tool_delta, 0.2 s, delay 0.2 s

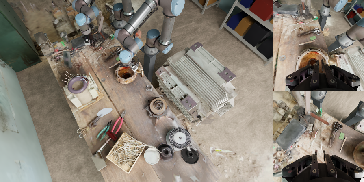R -389 1121 1030, 4 100 9, 90 1 -43, 23. L -67 1143 825, 2 91 41, 94 -16 31, 12. Camera 1314, 1 89 45, 100 -1 0

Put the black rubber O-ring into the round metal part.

R494506533500503498501 L500500500
